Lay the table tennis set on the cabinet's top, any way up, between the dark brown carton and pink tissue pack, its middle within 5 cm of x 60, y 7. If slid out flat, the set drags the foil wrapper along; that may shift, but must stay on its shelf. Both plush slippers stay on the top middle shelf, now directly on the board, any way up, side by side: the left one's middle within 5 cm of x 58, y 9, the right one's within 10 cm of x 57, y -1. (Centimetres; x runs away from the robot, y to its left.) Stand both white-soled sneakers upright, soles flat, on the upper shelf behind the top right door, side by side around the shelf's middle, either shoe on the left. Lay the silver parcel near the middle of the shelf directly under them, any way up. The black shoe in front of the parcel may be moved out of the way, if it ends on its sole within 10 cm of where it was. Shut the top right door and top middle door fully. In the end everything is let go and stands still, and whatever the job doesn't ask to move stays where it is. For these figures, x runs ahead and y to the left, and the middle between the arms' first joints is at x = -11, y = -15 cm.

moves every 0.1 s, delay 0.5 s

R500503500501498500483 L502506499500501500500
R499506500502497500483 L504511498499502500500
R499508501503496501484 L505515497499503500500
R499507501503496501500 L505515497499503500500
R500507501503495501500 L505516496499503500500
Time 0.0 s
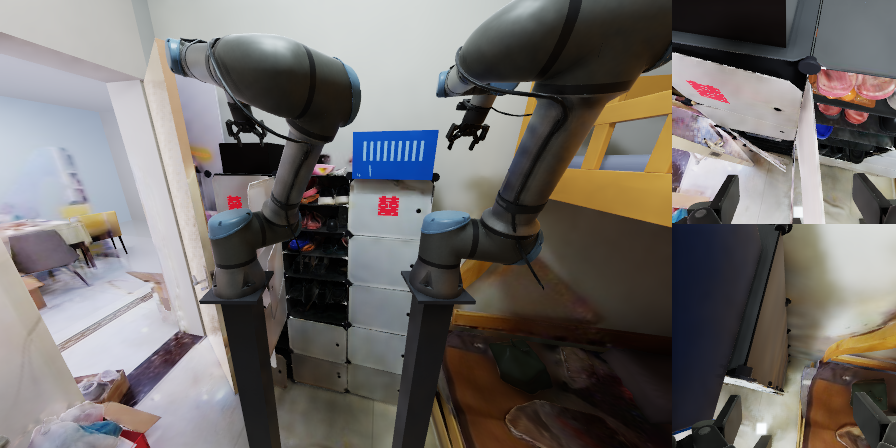C518 R631495489498589546600502501087 L409492487499587550600501501088

R500508500502495500500 L505515497
R500508500503495501500 L505515497499503500500
R500508501502496501500 L504514497
R500508501503496501483 L504514497499503500500
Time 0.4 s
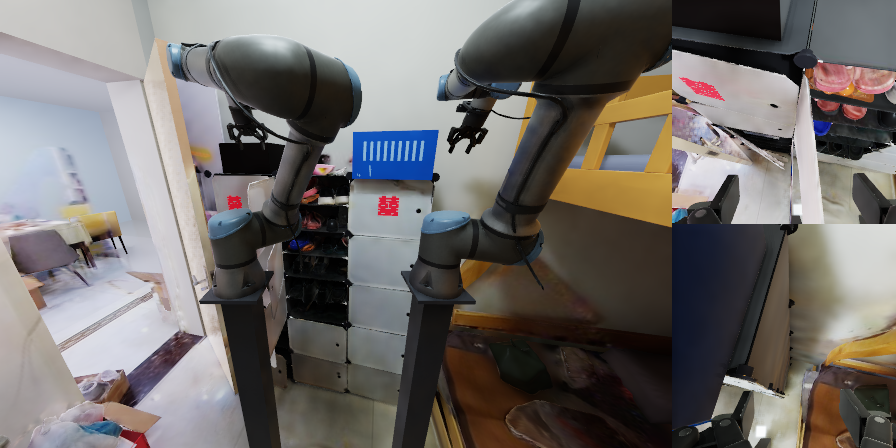C518 R631497489496588548600502504070 L410495487500587549600500500088

R499508501502496500483 L504514497499503500500
R499508500503495500483 L504515498499503500500
R499507500503495500500 L504516498499503500500
R500508500503495501500 L504516498499503500500
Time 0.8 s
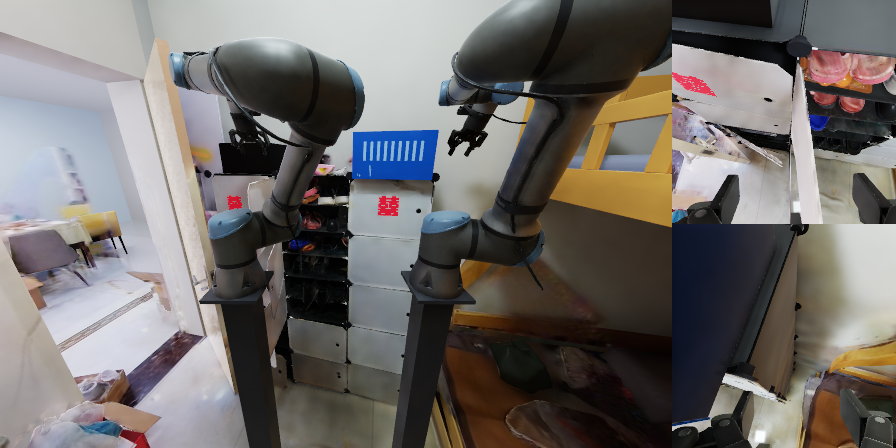C518 R631500489492586551599503511071 L412501485502588548600500496088

R500508501503496501500 L504516497499503500500
R500508501503496501500 L504515497499503501500
R499507501503496500500 L504514498
R499508500502496501482 L502514499499503501500
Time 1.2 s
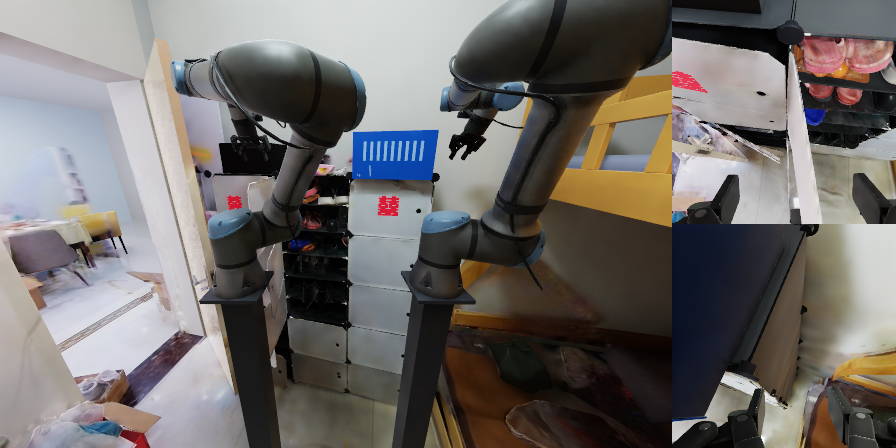C518 R630503489489584553599503516054 L413507484504589546600500492088

R499508501502495501482 L501515499
R500508501503495501483 L500516499499503500500
R500508501503495500500 L500517500499503500500
R500508500503496500500 L500516500499504500500
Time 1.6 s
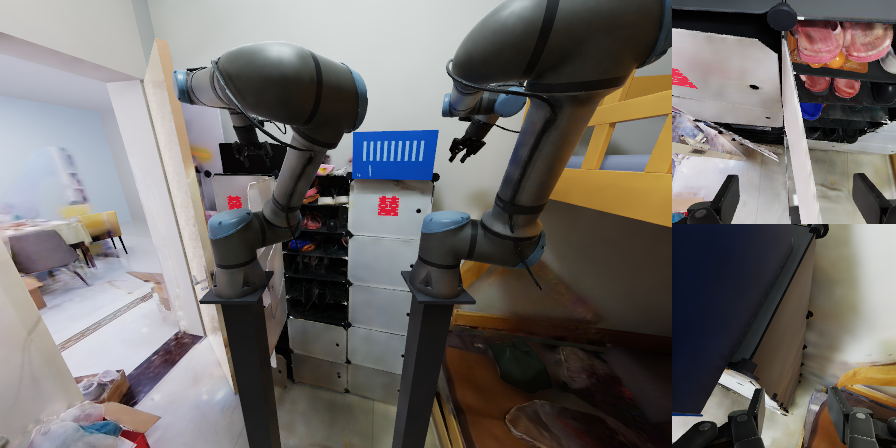C518 R630505490485582555598503522053 L415513483505589545599500489088

R499509500502496501500 L500517500499503500500
R499508501503495501500 L500516500499503500500
R499507501502496501500 L500514500
R500508501503496500483 L494510501
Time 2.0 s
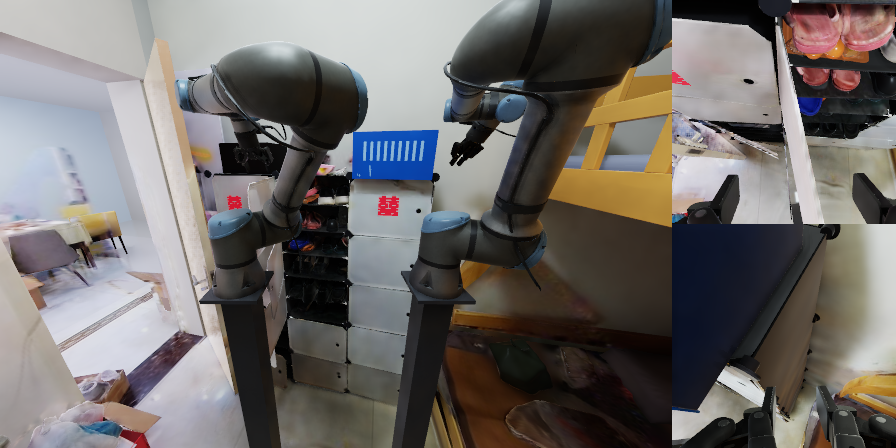C518 R630508490481580557596504528036 L415518483506590544599500486088

R500509500503495501483 L489507502500502500500
R500510500504494501484 L484505503
R499510501503494501500 L484505503500503500500
R499510501503495501500 L484505503
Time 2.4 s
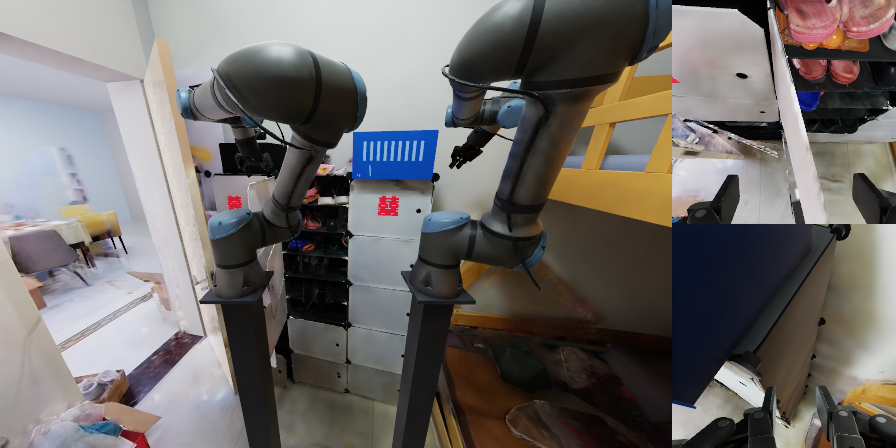C518 R629511490477578558594504533036 L415524483508590542598500482088

R499510501503494501500 L484505503499502500500
R500507500503496500500 L488503502
R499507501502496500483 L488501502500502500500
R499507501502497500483 L487500502
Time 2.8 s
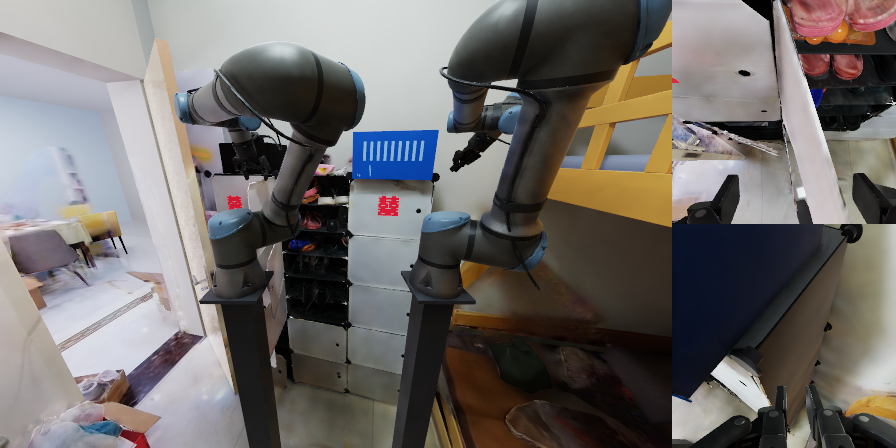C518 R629514490472576559592503539019 L411527484509590542598500480088

R498508502502495501483 L483499503
R498508502503495501500 L483499503500501500500
R498508502503495501500 L483499503
R499508501503496501500 L483500503500502500500
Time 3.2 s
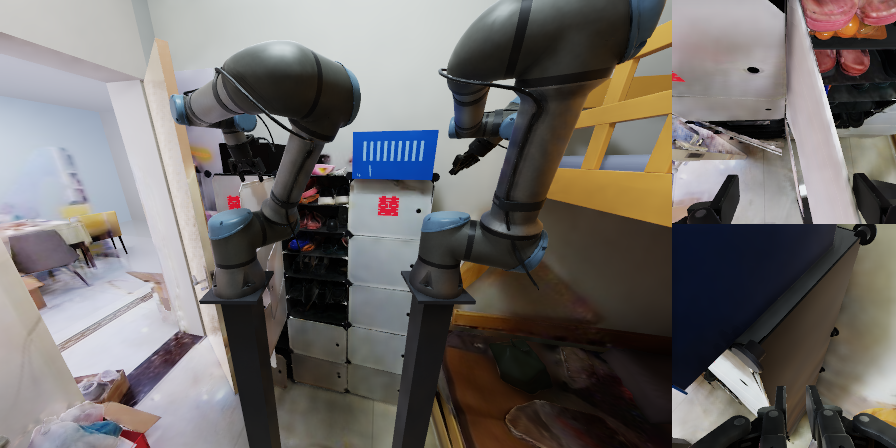C518 R629518490468573560589502545019 L406529484510591541598499478088

R499508501502496501500 L483500503
R499507502502496501498 L484499503
R498507503502495501498 L485498503500501501500
R497508503502495501498 L484498503
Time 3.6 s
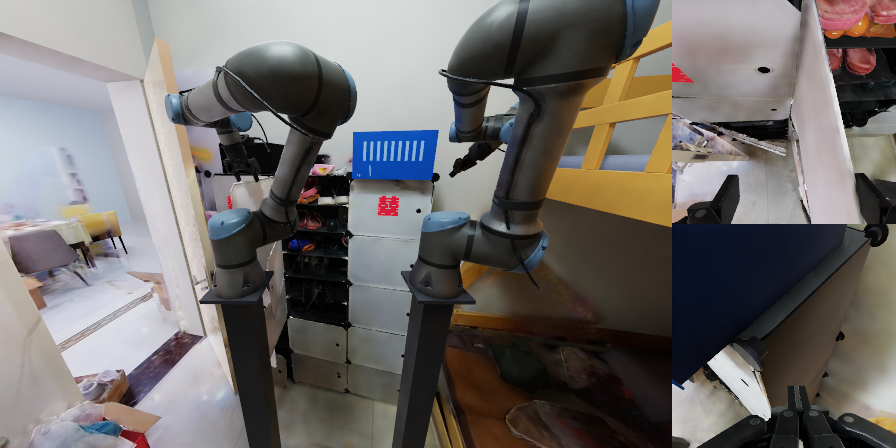C518 R628520491464571560587502550002 L401529485510591541597499476088

R497509503502495501498 L483498503500502500500
R496509503502495501498 L482498503
R497509503502495501498 L483497504
R496509503502494501498 L484497503500501500500
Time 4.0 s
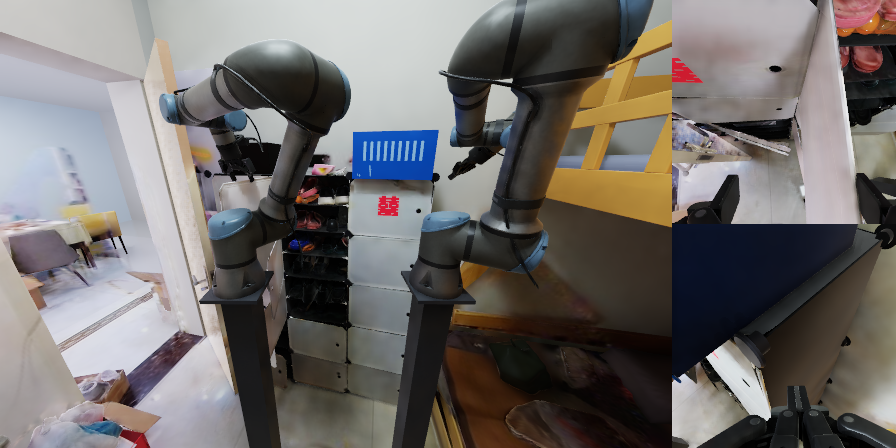C518 R628523492460569560584502554002 L395529486511591541597499475088

R497509503502494502498 L484497503
R498506502502496501498 L489498502
R498505503502497501498 L495493502
R497505504502497501498 L500487502501500500500
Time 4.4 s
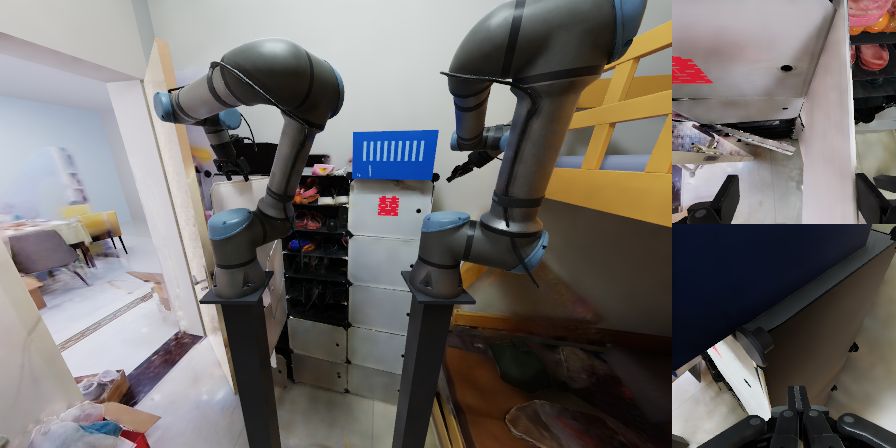C518 R626526493455567559580501559002 L389528487512591541596499473088

R496508505501495502498 L501483502
R496508505501495501498 L501483502
R496507505501495501498 L501482501501500500500
R495507505502495501498 L502482501502499500500
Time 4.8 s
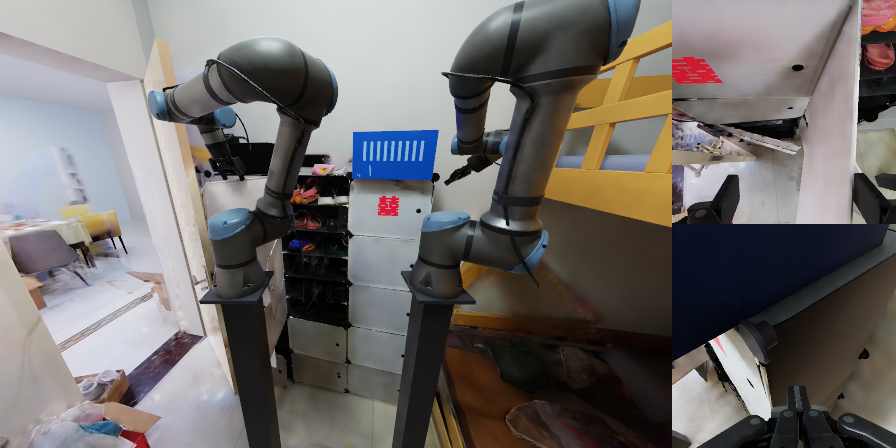C518 R625529494451565558577501564002 L385527488512591540596499472088

R495507505502495502498 L502482502
R496506504502495501498 L501484502
R496506504501496501498 L501485502
R497505504501496501498 L501488501
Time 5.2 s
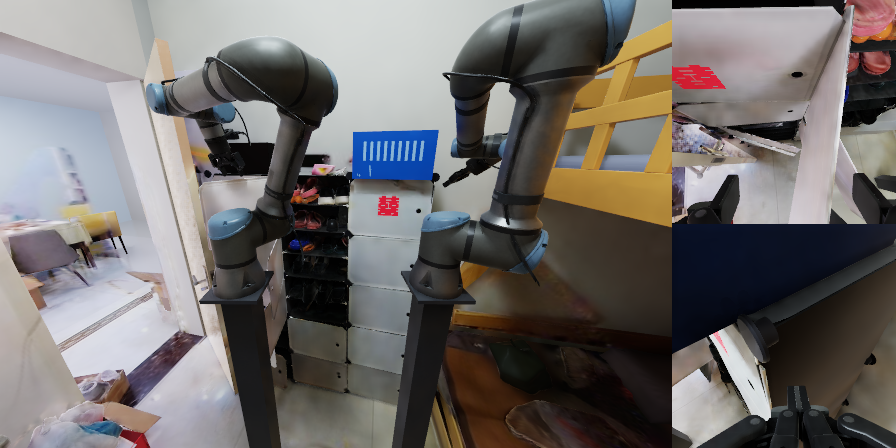C518 R624532495447564556573501568002 L385522489513590541596499472088

R497505504501497501498 L501488501501499500500
R498504504502497501498 L500489501
R498503503501497500498 L501490501
R497504503501497501498 L501491501
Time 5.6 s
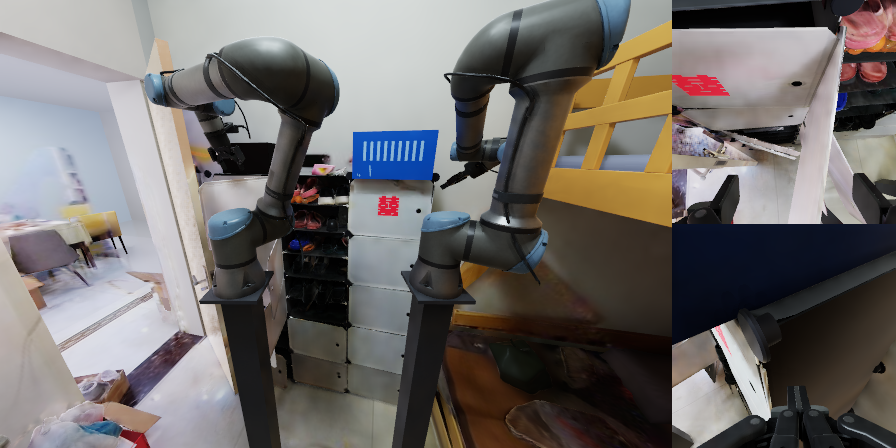C518 R622534496442561554569501572002 L385516489512590543596500473088

R497503502 L501492501
R498503503501498501498 L501492501
R498503502 L500493500501500500500
R498502502501498500498 L500494500
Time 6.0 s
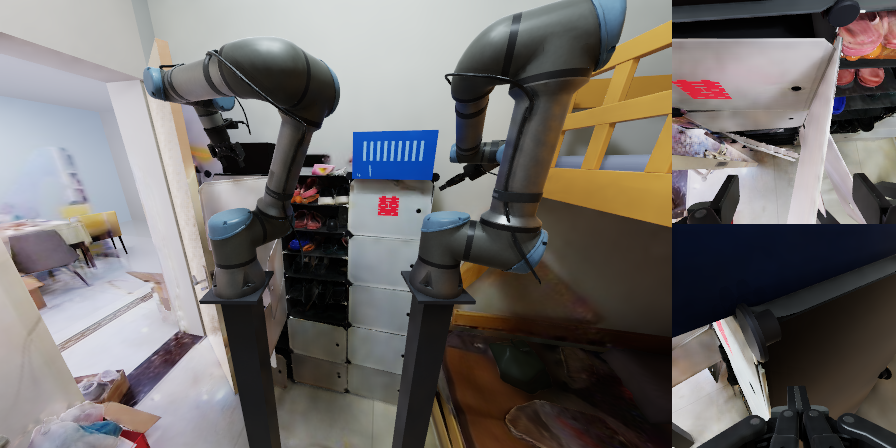C518 R621536498440560552566501575002 L386512489512589544597500474088

R499501502 L500494500
R499502501501498500498 L501494501
R499502501 L501495501
R498502501 L501496501
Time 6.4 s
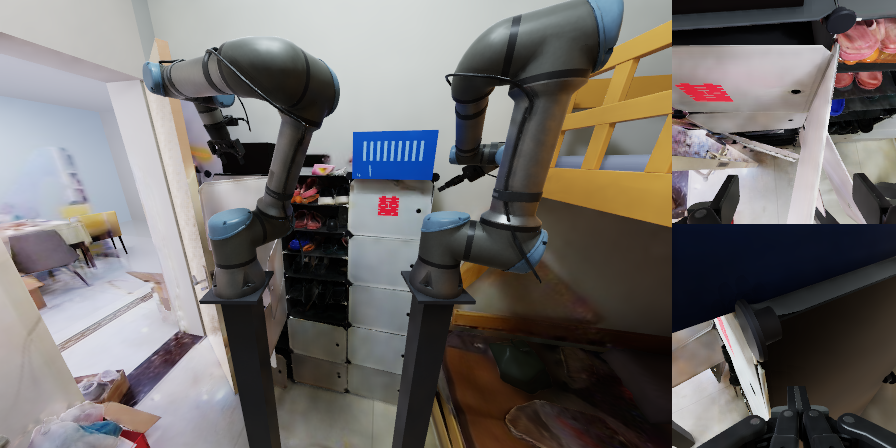C518 R621537498438559551564501577002 L386510490512589544597500474088

R499501502500499500498 L500497500
R499501502 L500497500
R499501501500498501498 L500496500501499500500
R499500502 L500496500
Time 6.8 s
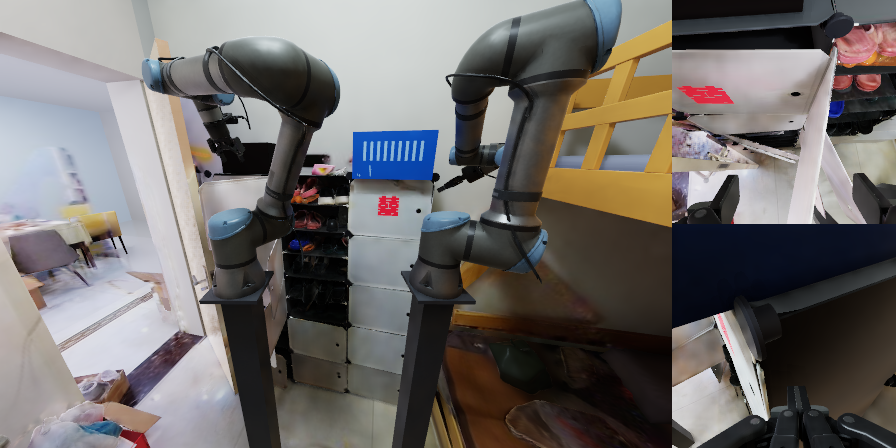C518 R620538499437559550563501578002 L386508490512589544597500474088

R500500502 L500496500
R500501502 L500497501
L500496501
R499501501501499500498 L500497501
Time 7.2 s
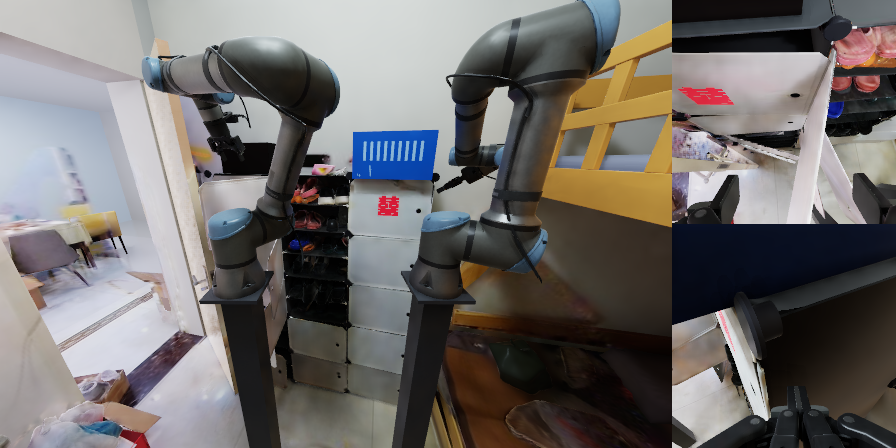C518 R620539499436559549562501579002 L386507490512589545597500474088

L500497500
R499501501 L500497500
R499501501 L500497500
L500497500
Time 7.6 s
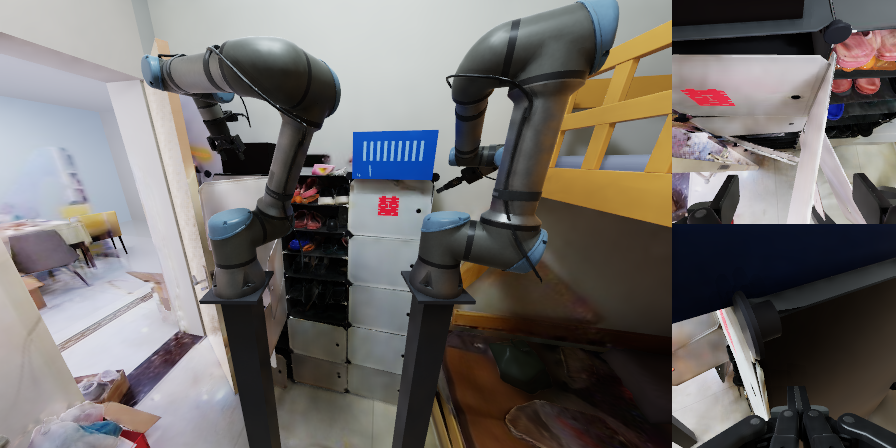C518 R620539499435558549561501579002 L386506490512588545597500475088

hold
hold
hold
hold
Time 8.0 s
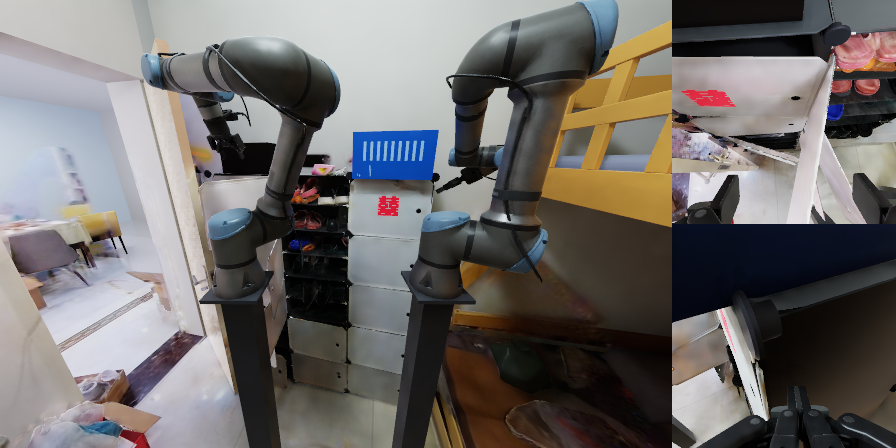C518 R619539500435558549560500580002 L387505490512588545597500475088

hold
R498500501
R497500501
R497500501
hold
R498499500
R498500500
R497500500
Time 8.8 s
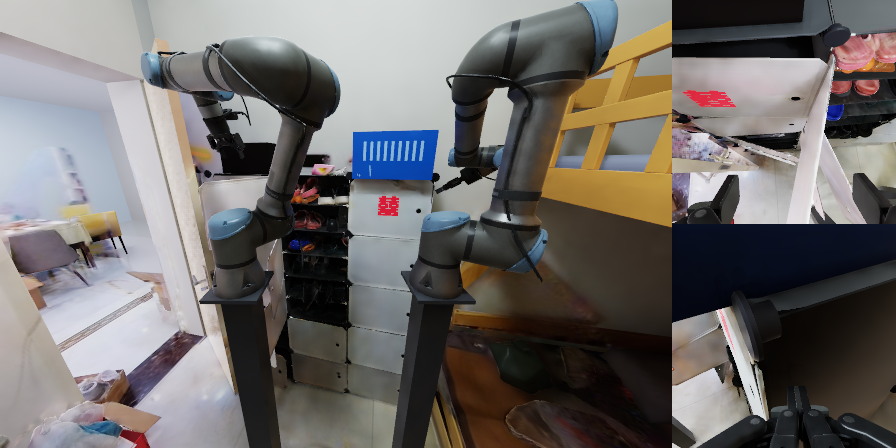C518 R619540500434558549560500580002 L387504490511588545597500475088

R498499500
R498499500
R498499500
R498500500
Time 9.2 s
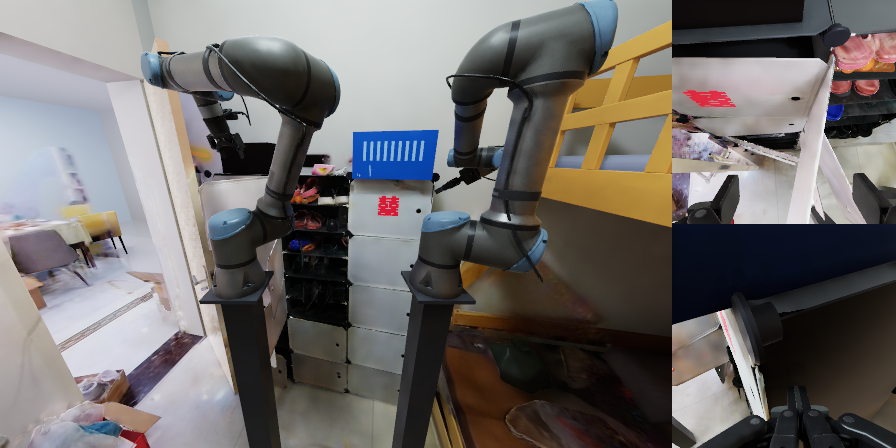C518 R618540500434558549560501580002 L387504490511588545597500475088

R497499500
R497499500
R498499500
R499500500
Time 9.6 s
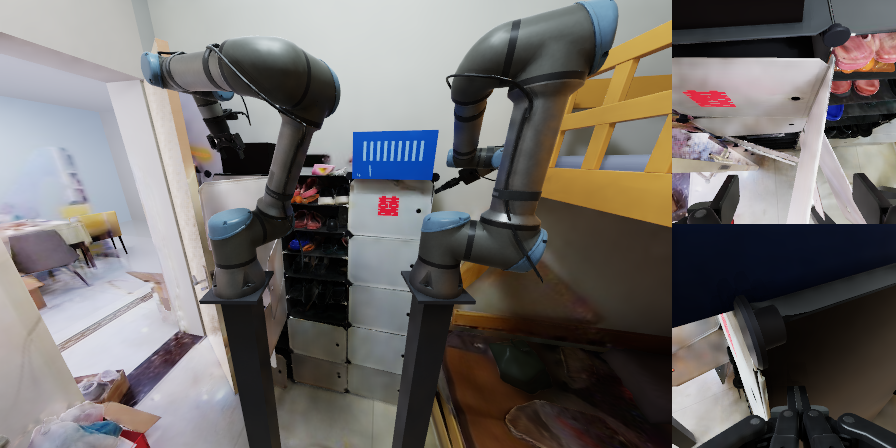C518 R617540500434558549560501580002 L387504490511588545597500475088

R499499501
R498499501
R500500500
hold
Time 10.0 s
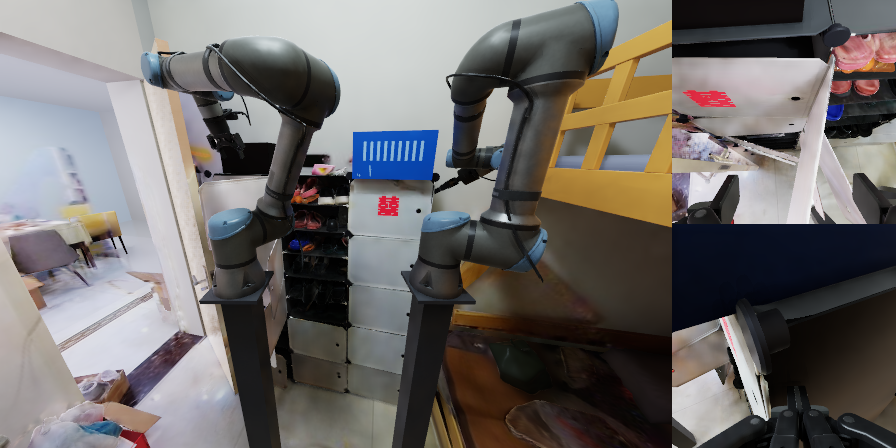C518 R616540500434558549560501580002 L387504490511588545597500475088

R501500500
R502500500
R503499500
R503499500
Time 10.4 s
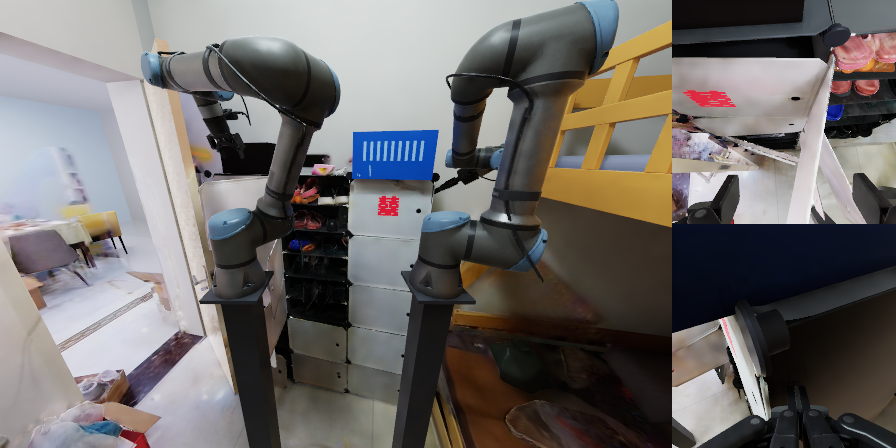C518 R616540501435558549560500580002 L387504490511588545597500475088

hold
hold
R499499495
R498499489
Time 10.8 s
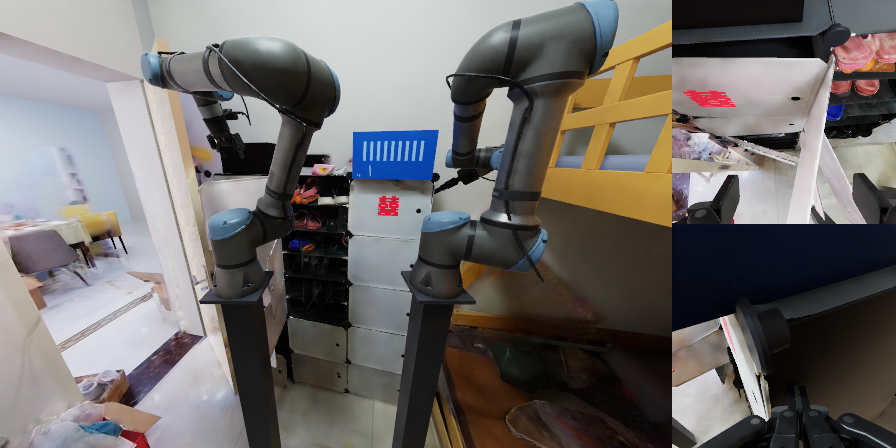C518 R616540500434558549560501580002 L387504490511588545597500475088

R496499483
R498499488
R496499488
R495500488
R493500484
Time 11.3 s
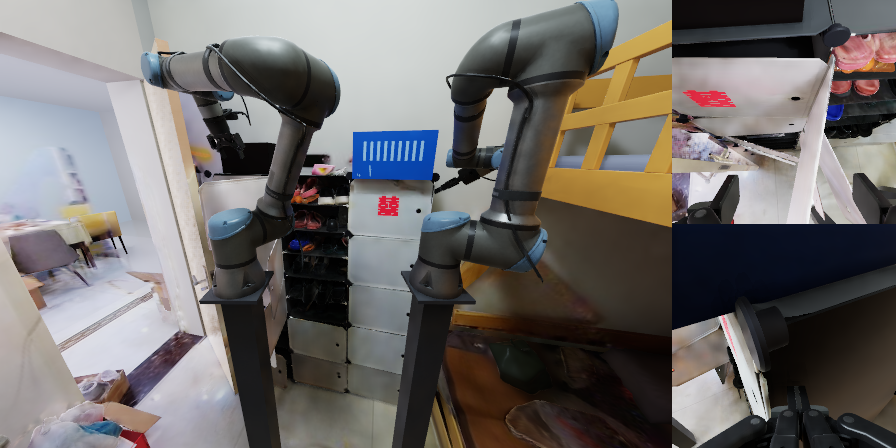C518 R617540500434558549560501580002 L387504490511588545597500475088

R494500484500499499498
R495499487
R495499487
R494499487499500499498
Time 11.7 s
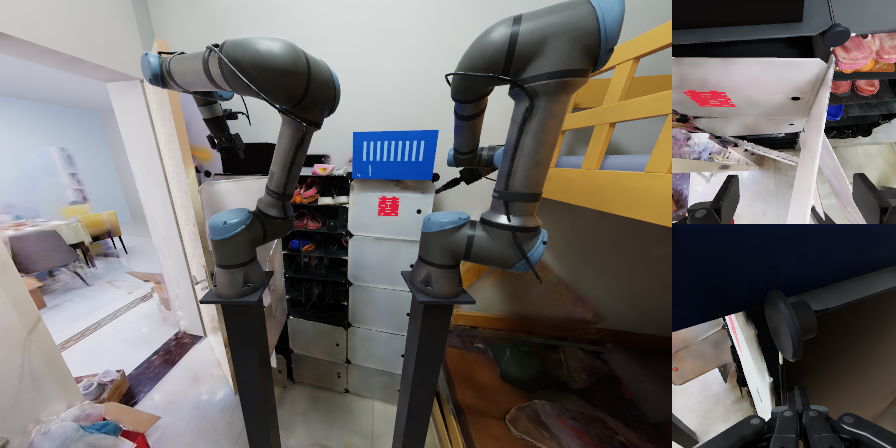C518 R616540495434558549560501580002 L387504490511588545597500475088

R493499484
R493499484
R494500486499500499498
R494499486
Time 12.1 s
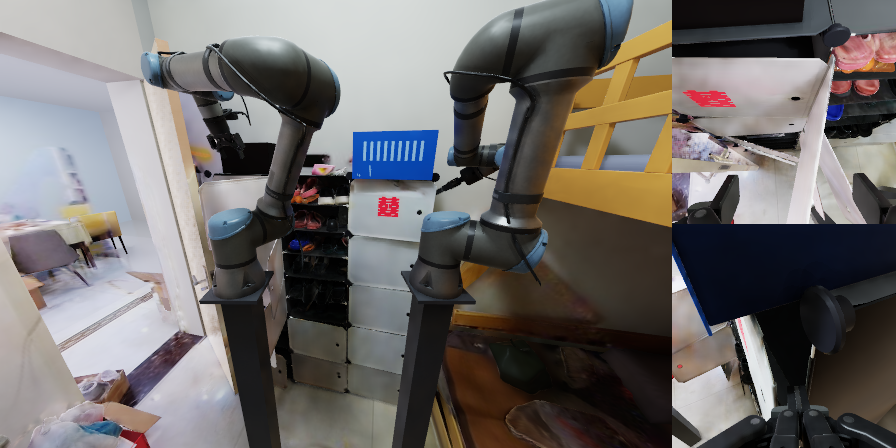C518 R613539490434558548559500581002 L387504490511588545597500475088

R493499486498500498498
R491498484498499498498
R492498484498499498498
R493498486
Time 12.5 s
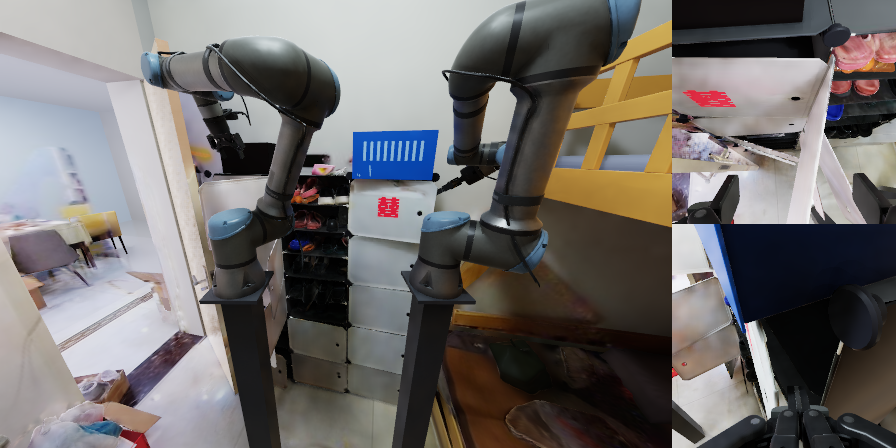C518 R611539485435559548559500581002 L387504490511588545597500475088

R492498487499499498498
R492497487498499496498
R490496486497498495498
R490496487497499496498
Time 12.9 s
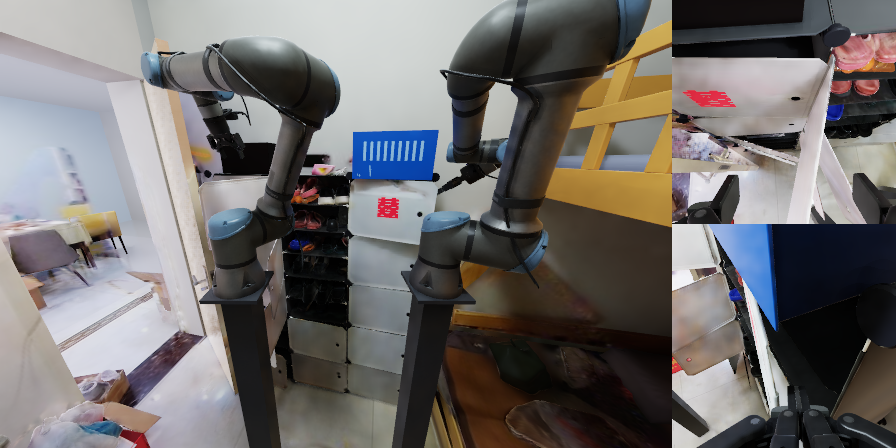C518 R609538480436561546559500581002 L387504490511588545597500475088

R491497489498499497498
R491497489497499496498
R491496489496498495498
R489494488496498495498
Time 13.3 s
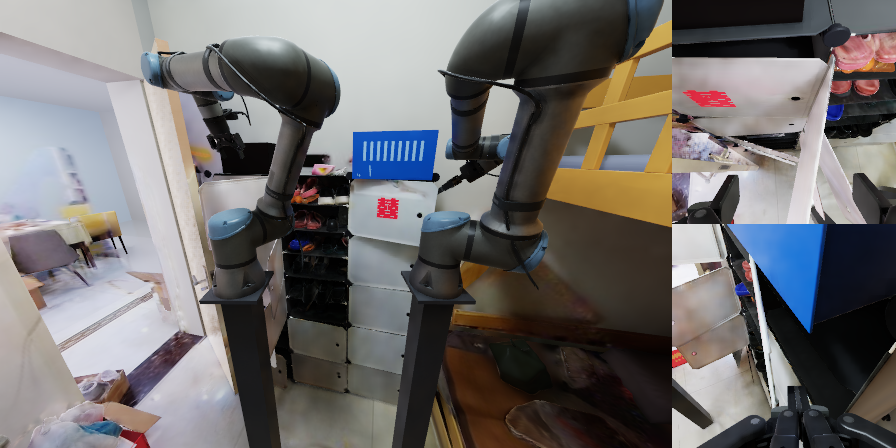C518 R606537475438564544558500582002 L387504490511588545597500475088

R489493489497498495498
R490494490497498495498
R490496491497498495498
R489496492497498495498
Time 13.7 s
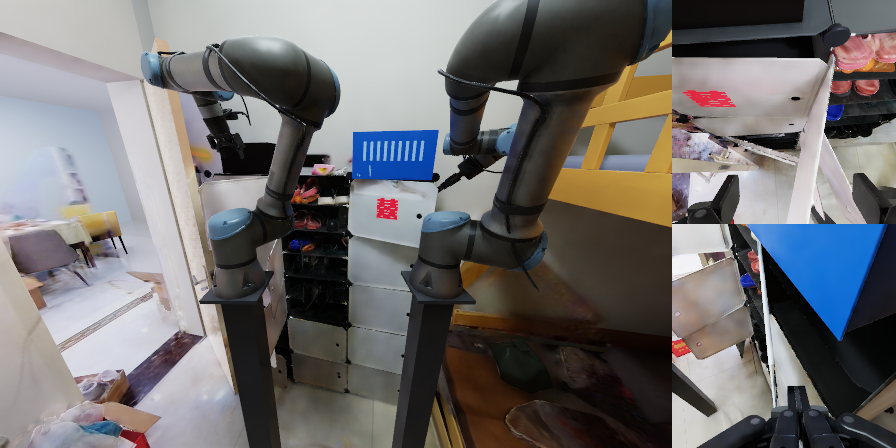C518 R603536471440569541556500583002 L387504490511588545597500475088

R487495491497498496498
R486496490497498496498
R489497492497499496498
R488497494498499496498
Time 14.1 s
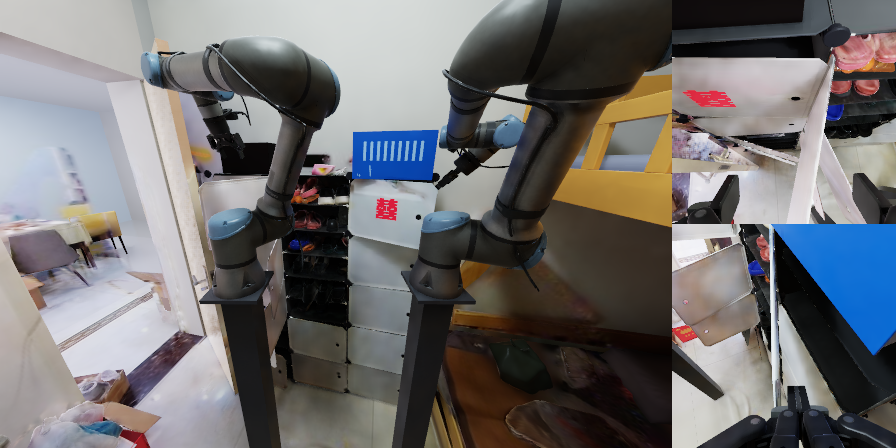C518 R599534467444574536554500584002 L387504490511588545597500475088

R487499494498499497498
R485499493498498497498
R485499493498498497498
R487499494498498497498
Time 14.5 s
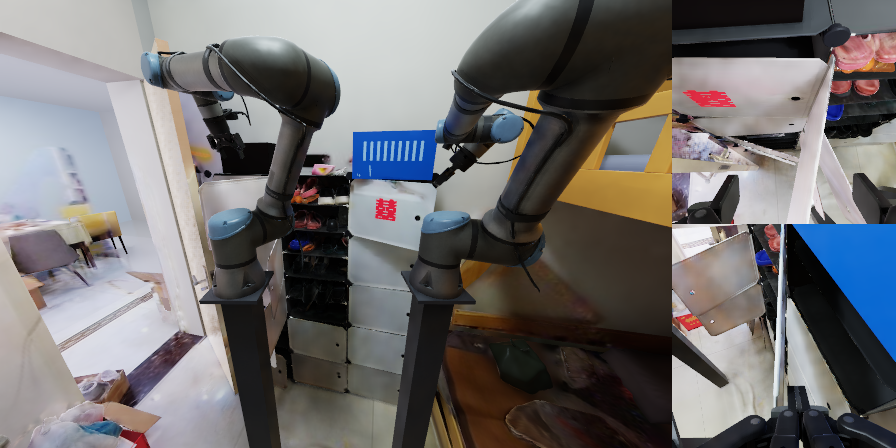C518 R595532464447578533552500585002 L387504490511588545597500475088

R487500494499499498498
R486500494498499498498
R484500494498499497498
R484500494498498497498
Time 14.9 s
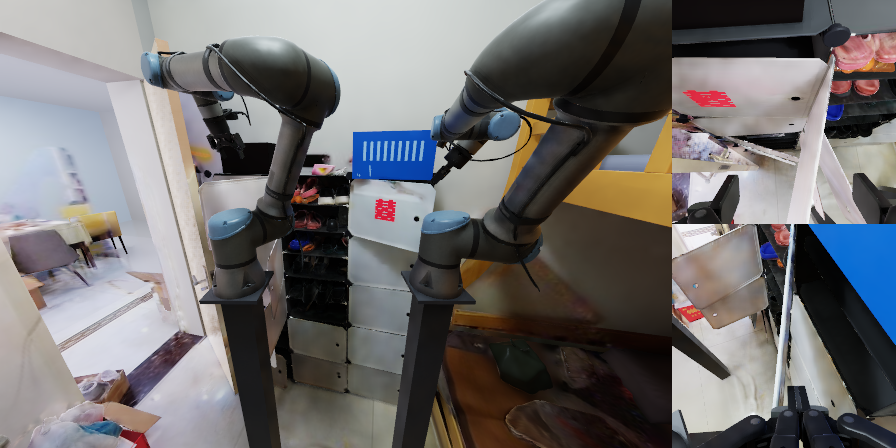C518 R590531462450581530551500586002 L387504490511588545597500475088

R486500495499498497498
R486500494
R486500495499499498498
R485500494498499498498
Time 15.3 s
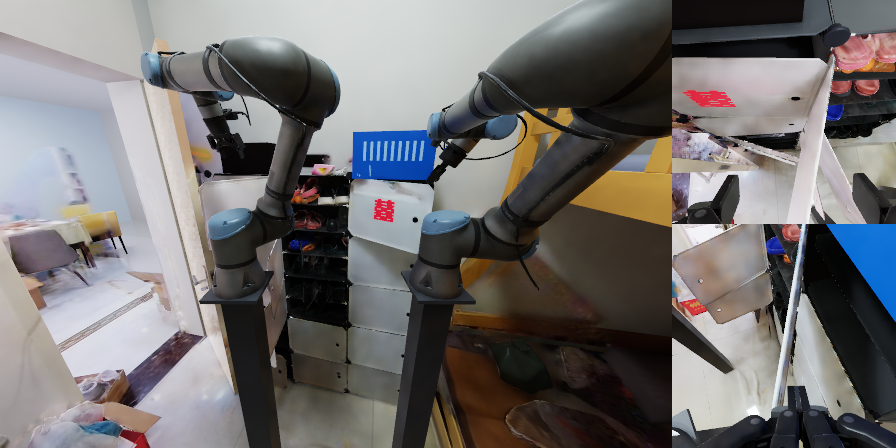C518 R585531460452583527549500587002 L387504490511588545597500475088

R485500495498498497498
R486500494498499498498
R486500495499499498498
R485501495499499498498
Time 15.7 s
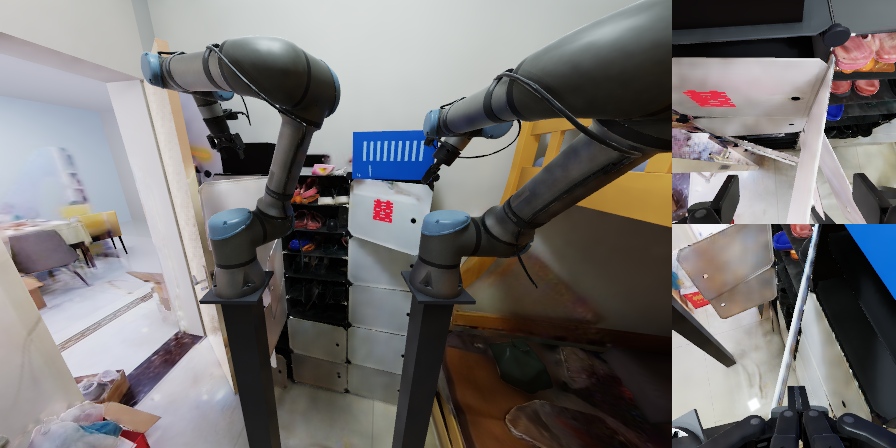C518 R580531458454585525548500588002 L387504490511588545597500475088

R484500496
R484500496499498498498
R487500496
R486501496
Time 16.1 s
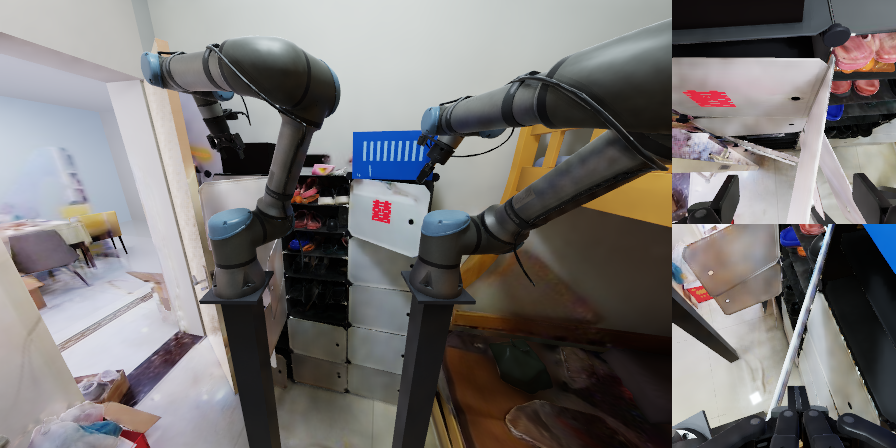C518 R575530457456587523546500589002 L387504490511588545597500475088

R486500497499499499498
R483501497
R484500497499498498498
R486500498
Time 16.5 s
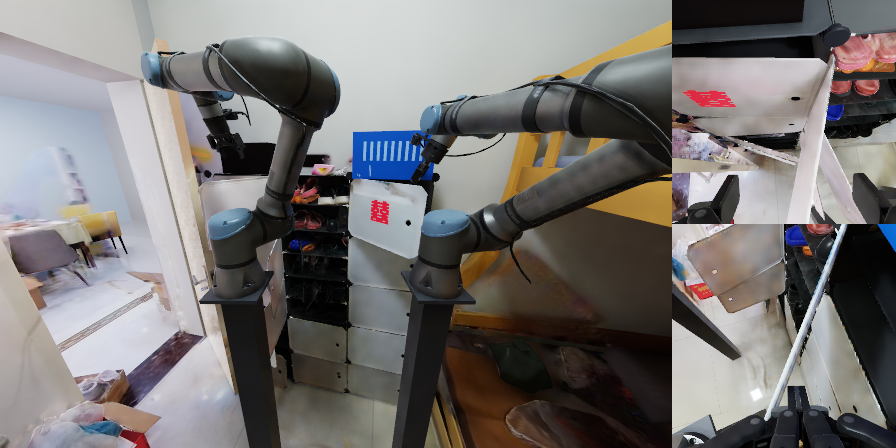C518 R569530455457588521544500590002 L387504490511588545597500475088

R486500498
R485500498500499499498
R483500498
R484501498
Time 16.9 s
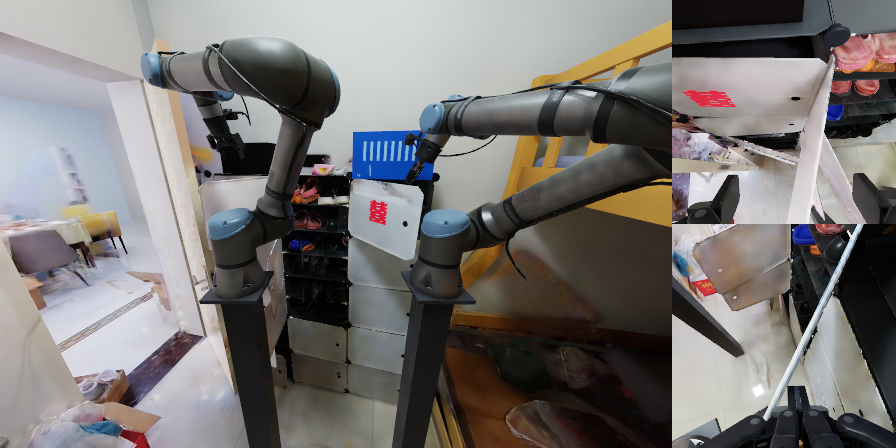C518 R564530454458589519543501590002 L387504490511588545597500475088

R486501498500499500498
R486501498
R485500498500498499498
R484500498
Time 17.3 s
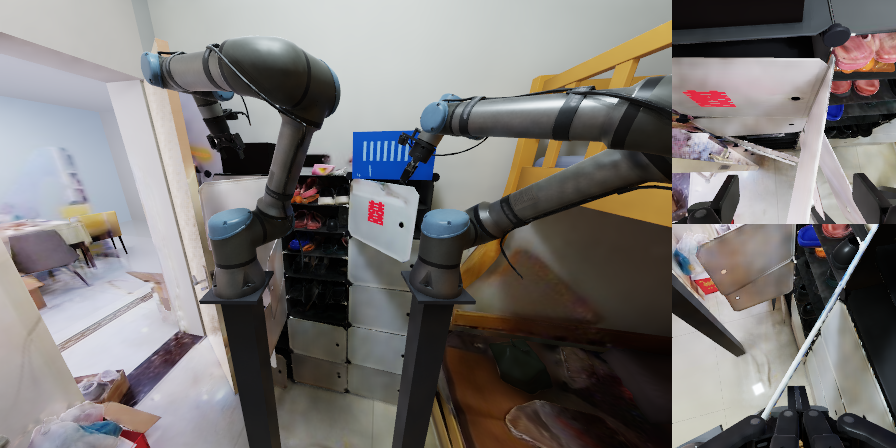C518 R558530453459589519542500591002 L387504490511588545597500475088

R484500498499498499498
R486500499
R485500499
R484500499500500499498
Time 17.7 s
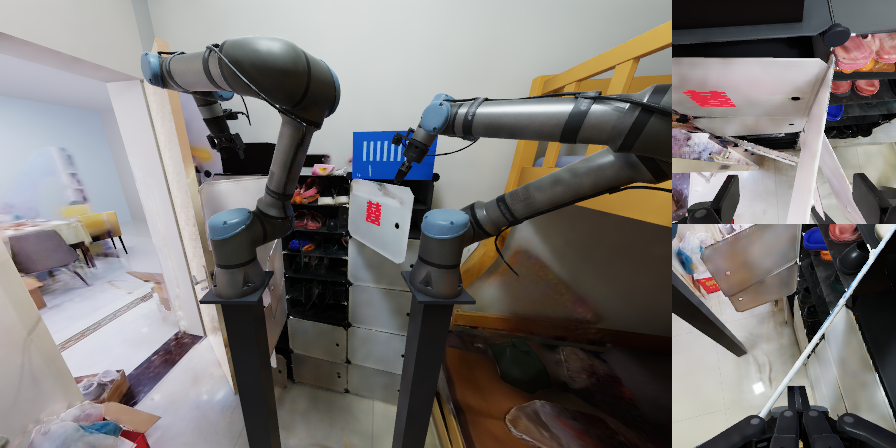C518 R553530453459590518540500591002 L387504490511588545597500475088

R483500498
R484500499500499499498
R486500499
R485500500
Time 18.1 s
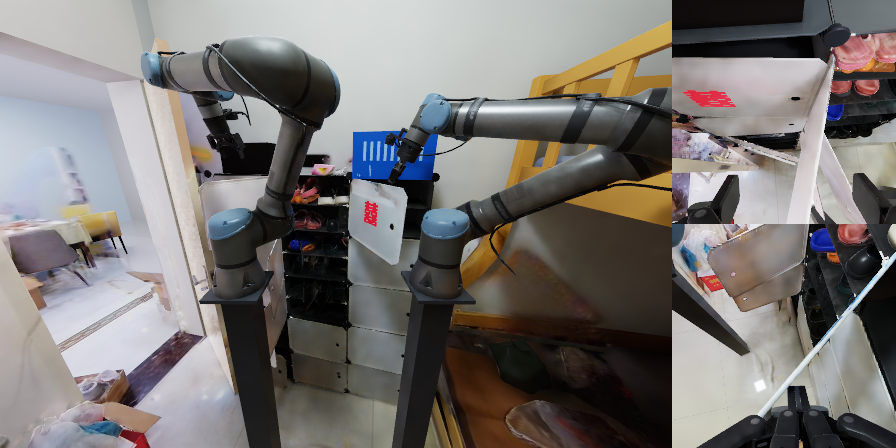C518 R547530452460590516539501592002 L387504490511588545597500475088

R484500500
R483500500500499499498
R484500500
R485500500
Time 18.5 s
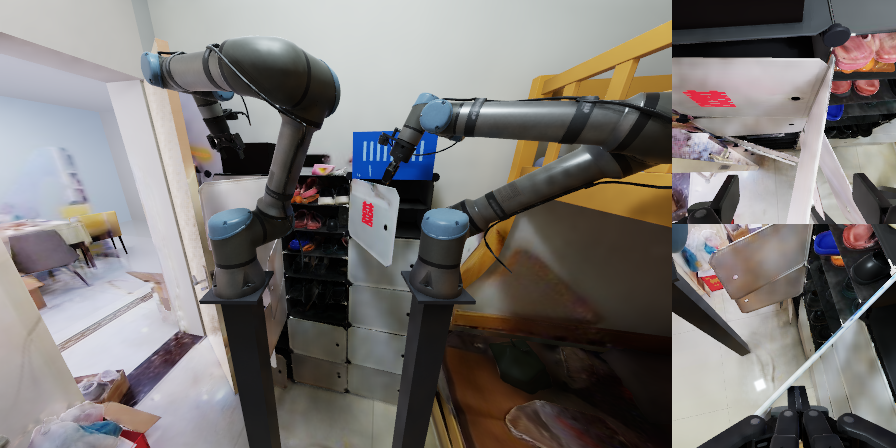C518 R542530451461591516538500592002 L387504490511588545597500475088

R485500500
R485500500
R483500500
R483499501
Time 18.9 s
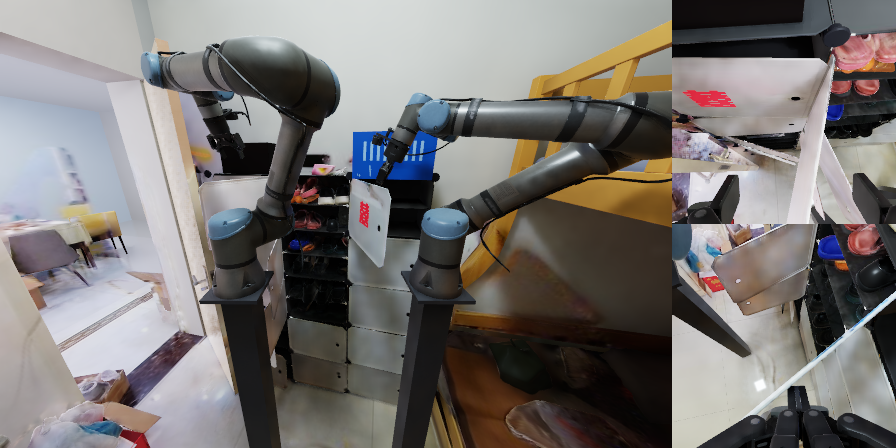C518 R536530451461591516537500593002 L387504490511588545597500475088

R485499501
R485499501
R485500500
R483499500
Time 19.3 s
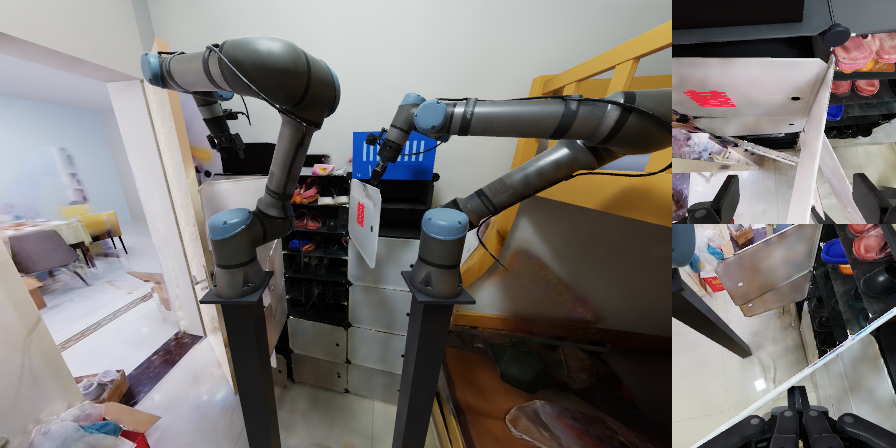C518 R531531451461591515537500593002 L387504490511588545597500475088

R483499501
R485499501
R485500501
R485500501
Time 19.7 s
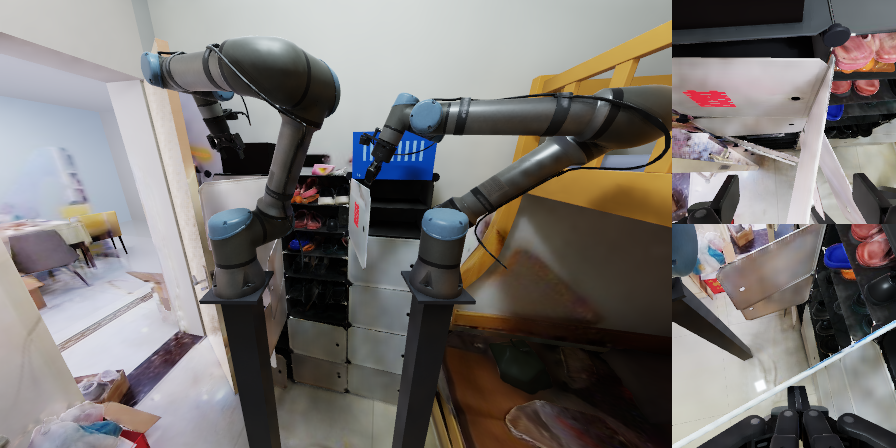C518 R525531451461591515537500593002 L387504490511588545597500475088

R483500502
R483499502
R485499501
R485499501
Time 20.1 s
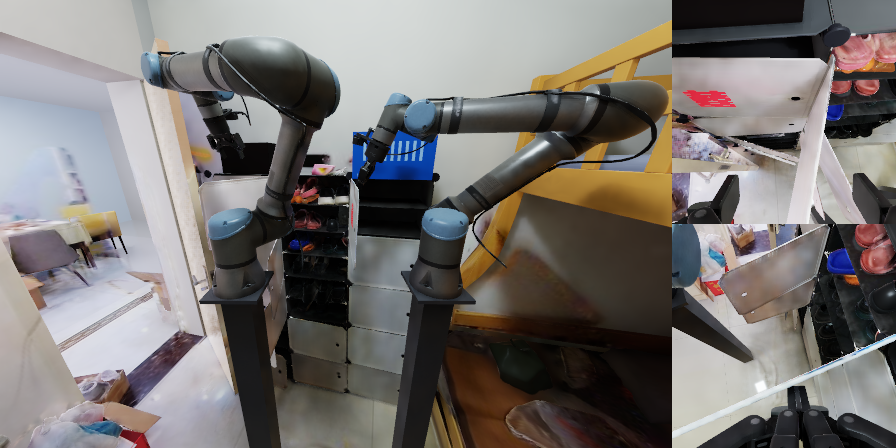C518 R520531451461591515537500593002 L387504490511588545597500475088

R484500502
R483499502
R483500502
R485499502
